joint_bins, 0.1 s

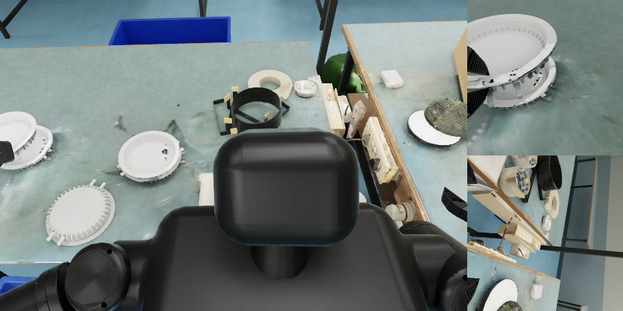R joints 35 -9 -72 -144 -31 40 68, 268 -433 144, 88 38 -28, 40 -91 4, 94. L joints 65 66 74 -91 -8 -10 -48, 389 695 108, 68 14 -72, -71 -15 -69, 13. Camera -155 44 769, 63 3 -78, 0 -100 -3

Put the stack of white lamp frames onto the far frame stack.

128 128 128 128 128 128 128 255 127 129 136 128 130 129 117 0
